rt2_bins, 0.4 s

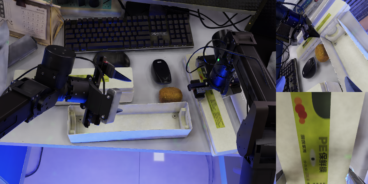R 447 -324 36, -4 -1 -100, 14 -99 0, 70. L 382 -45 173, 13 -89 -44, -68 24 -69, 76. Camera 9 -11 848, 49 -10 -87, -5 -100 8

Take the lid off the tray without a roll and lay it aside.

0 128 128 127 128 128 128 0 112 92 131 124 88 115 33
